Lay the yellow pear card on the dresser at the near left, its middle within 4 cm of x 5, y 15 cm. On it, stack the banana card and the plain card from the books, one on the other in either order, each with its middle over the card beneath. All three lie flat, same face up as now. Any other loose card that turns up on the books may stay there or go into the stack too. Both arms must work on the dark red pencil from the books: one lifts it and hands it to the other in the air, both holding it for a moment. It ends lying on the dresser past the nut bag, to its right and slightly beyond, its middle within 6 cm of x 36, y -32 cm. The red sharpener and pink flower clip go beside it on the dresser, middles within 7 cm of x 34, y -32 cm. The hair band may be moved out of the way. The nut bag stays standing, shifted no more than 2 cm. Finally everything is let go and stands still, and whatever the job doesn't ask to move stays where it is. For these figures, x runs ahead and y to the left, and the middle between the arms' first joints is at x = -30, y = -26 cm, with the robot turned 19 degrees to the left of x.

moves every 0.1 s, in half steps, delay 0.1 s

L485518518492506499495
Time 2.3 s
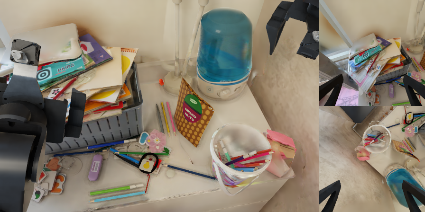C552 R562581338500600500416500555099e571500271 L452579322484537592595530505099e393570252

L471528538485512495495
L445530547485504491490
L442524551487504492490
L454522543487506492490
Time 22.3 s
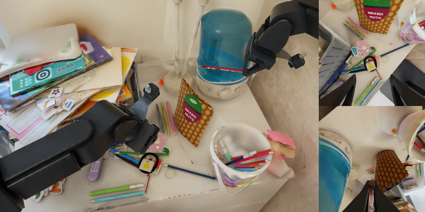C552 R560633385477597504466496406007e584555319 L491640339533585541578500437056e410595277

R538554505508512491500 L513530494495488503500
R540570513514518488500 L509534504497480504500
R530562493504510491500e495508503 L515530497497490504500
R521570483503498492500e491514505 L514532499497492504500
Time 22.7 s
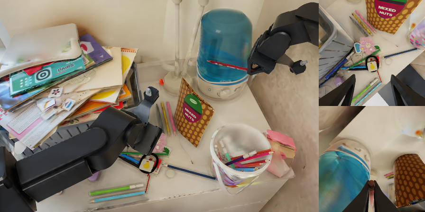C552 R567640392484597519455510411007e584556319 L492646340525587542585501448058e414598280

R521582487512492490500 L506532509499484504500
R514596478510488488500 L510542510495484503500
R506578468499490492500 L513532504496492501500
R504574466501492494500 L508528510497490504500
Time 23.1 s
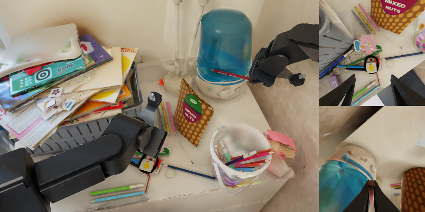C552 R571652393488595530458522412007e583559320 L493652341519588543590502456058e419602283

R504574476509490494500 L505532515499484504500
R503594460506488491500 L514542515497484504500
R501582458499492492500 L513534504495490503500
R498580455499492494500 L510534512497486504500
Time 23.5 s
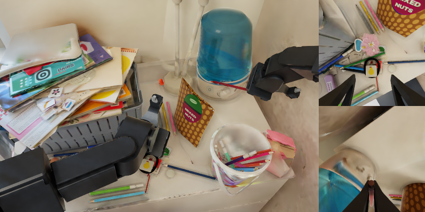C552 R572663391491592538464533413007e583563321 L494658344512589543594503466058e424605286

R501572472509490494500 L509538520499480504500
R503578462503492492500 L516544513497484504500
R503576458495494495500e481538507 L516544511495486505500
R500560467494496499500e481534507 L509538518497484506500
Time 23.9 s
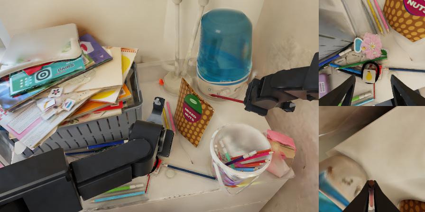C552 R572674389492589544469540414007e581569322 L495664347505590543597505478058e430609289

R504544480 L509532518499484504500
R505532485 L509526508498490502500
R508530487 L507522505498494502500
R508526491 L505518507500492502500
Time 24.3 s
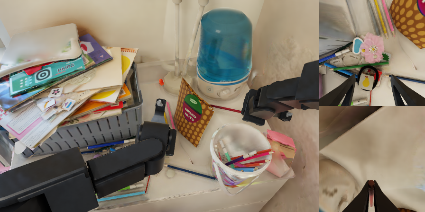C552 R571681386491590542470538413007e579573323 L497670350499591542599507487058e436612291

R506526491 L507518505500494502500
R504526491 L509518504500496502500
R503526492 L507516505500494502500
R505524493 L507516505498494502500
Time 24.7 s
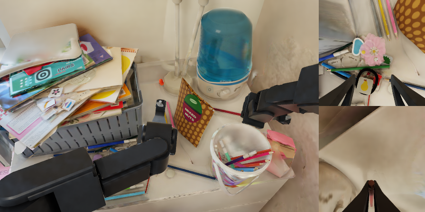C552 R571684385492590542470538413007e579576323 L497672351496591542599508492058e439614292

R505522493 L508514503500496502500
R505516493 L506508501
R503512494 L504506499
R503510494e490506500 L504504499
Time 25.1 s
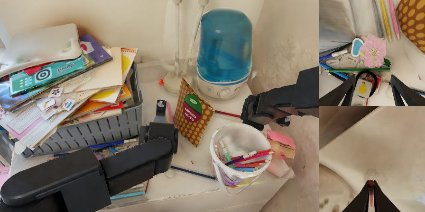C552 R572686385492590542470538413007e578578323 L497674352494591541599509495058e442615293

R503510494 L504504499
R505508495 L504504499
R507506495 L504502499
R507506497
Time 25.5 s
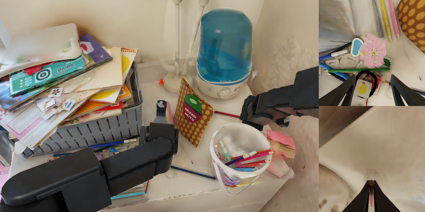C552 R571687385491590542470538413007e577578323 L498674352494591541599509495058e442615293

R505506495
R505506497
R502502498
hold
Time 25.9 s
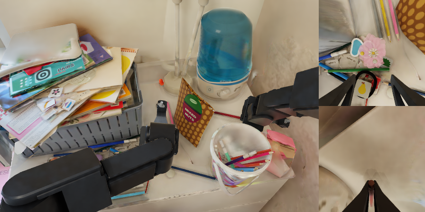C552 R572687384492590542470538412007e577578323 L498674352494591541599509495058e442615293

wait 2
L499520516498500500506
L501538531498500500506
L494532523
L493528519498494498500
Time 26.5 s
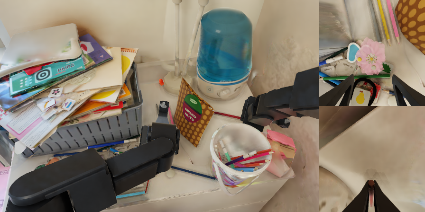C552 R572687384492590542470538412007e577578323 L498679355493591542599511493062e444617293

L495520528
L496522524497494495500
L496516520496496497500
L497510518
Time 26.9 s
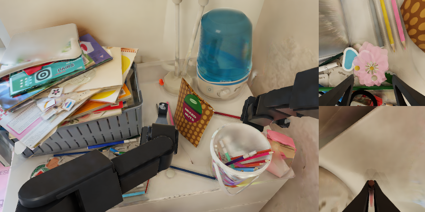C552 R572687384492590542470538412007e577578323 L498685358493591541599511493063e447619293

L497508516501496496500
L500508512499496496500
L499506506499496496500
L501502508499496496500
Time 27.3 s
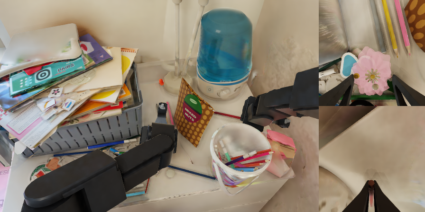C552 R572687384492590542470538412007e577578323 L497688361492591542599512494063e449620293

L500504510499496496500
L500506512499496494500
L501504508499496494500
L497500504
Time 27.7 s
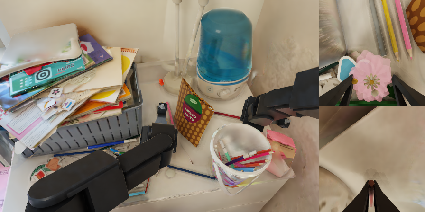C552 R572687384492590542470538412007e577578323 L497689362492591542599511494063e451621293

L500498502
R500500500500500500516 L500498502499498496495
R500500500500500500516 L500498502499498496495
R502500500500500500510 L500498502499498496490
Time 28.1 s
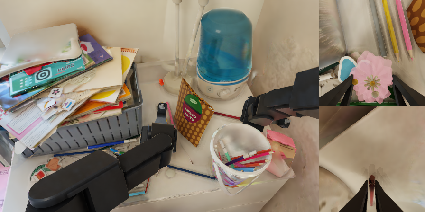C552 R572687384492590542470538412016e577578323 L497689362493591541599511494060e451621293

L500498502498498498490
L498498502500498500490
L500498502500500500490
L502498500500500500490
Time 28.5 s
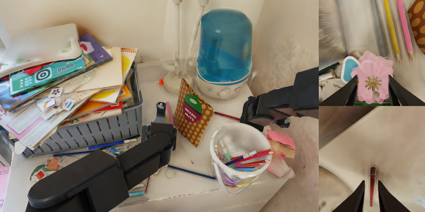C552 R572687384492590542470538412021e577578323 L497689362493591541599510495044e451621293

L500498500500500500490
L502498500500500500490
L500498500500500500495
L500498500500500500495
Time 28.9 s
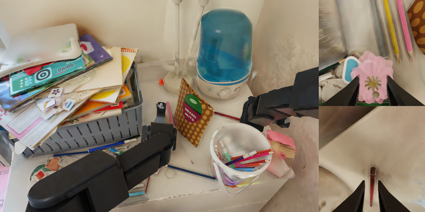C552 R572687384492590542470538413021e577578323 L497689362493591541599510495041e451621293

L502498500500500500495
L502498500500500500505
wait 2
R499472506 L501474494
R498446512 L502448486
R495410519 L520436459503502496500
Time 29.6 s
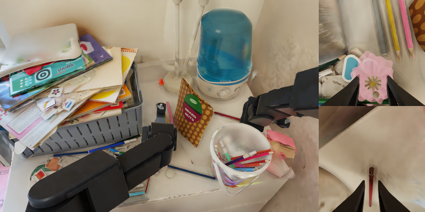C552 R572687384492591541471537412021e577577323 L498688360493592538600509496041e450621293

R492386521 L523432439503500496500
R496400509 L540458426499502494500
R500422498 L545482429499504496500
R500438488 L541494432498504498500
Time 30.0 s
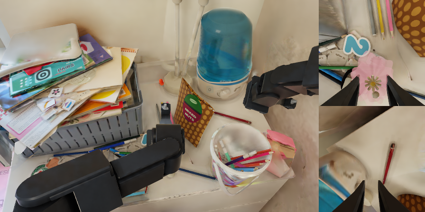C552 R571668388492590543471539413021e578563321 L503677349496593537600504501041e446618293

R499458492 L526498456
R499450496 L529510450500504498500
R499444494 L531518440498500500500
R500428498 L544526426496504497500
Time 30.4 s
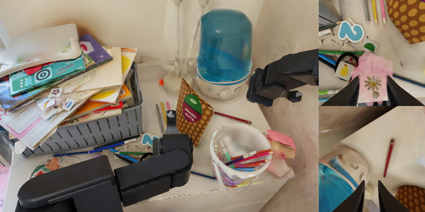C552 R571659387492591542471538412021e580556319 L508675341497593537600502504041e447620293

R500444502 L535516449500506500500
R499458496 L523522461498506500500
R500468490 L513528470
R499460494 L514534468
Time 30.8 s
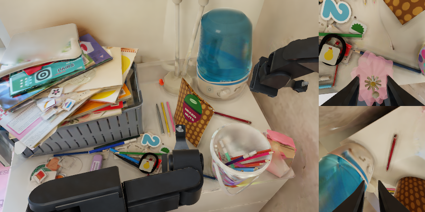C552 R571649387492591542471538412021e581549317 L513679332499594535600500503041e451625291

R500460500 L518530469500502500500e513538482
R499472496e520480489 L512518478e509530483
R501484494e519490493 L507522483
R495490495 L503516496
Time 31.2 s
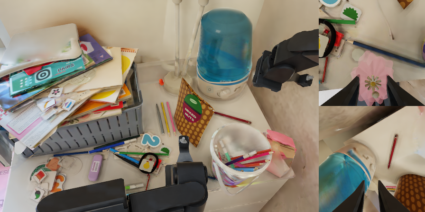C552 R573645388493591542470538413021e582546315 L516684327499594534600501503041e452630289

R489490496 L500514502
R487490496 L498516502
R487490496 L497516504
R487490496 L497516504
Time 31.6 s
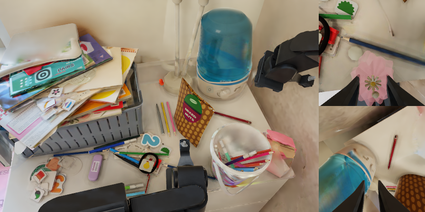C552 R572645388493591542470538413021e584546315 L516686326499594534600500502041e452632287

R492490499 L497510504e502518488
R496494499 L497504504e502514490
L500504500
hold
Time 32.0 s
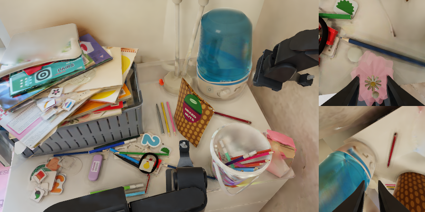C552 R571644387492590542470538412021e584545315 L516688327499594535600500502041e453634286

hold
hold
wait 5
L498508502
L496514501
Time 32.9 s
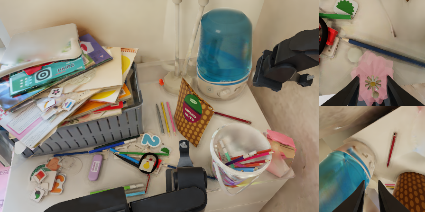C552 R571644387492590542470538412021e584545315 L516688327499594535600500502041e453635286

L496512499
L496506499
L495500503500500500520
L498500502500500500520
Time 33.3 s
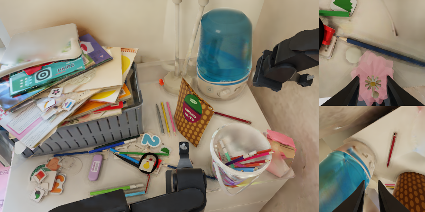C552 R571644387492590542470538412021e584545315 L516690327499594535600500502047e453636285

L496500501500500502512
L496500501
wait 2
L498472500
L498444500
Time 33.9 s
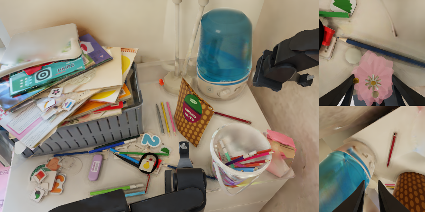C552 R571644387492590542470538412021e584545315 L516690326499594534600500503059e452635285

L487424514500510500500
L474426518496516501500
L441460522487518504496
L432482530485524503500
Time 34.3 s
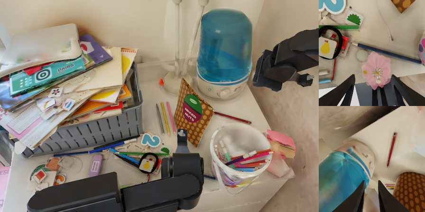C552 R571644387492590542470538412021e584545315 L513678329501595530600501495059e448626290

L445494523489510502500
L442492530489508504500
L450488530486520501500e460444505
L442482539493508503500e462442507
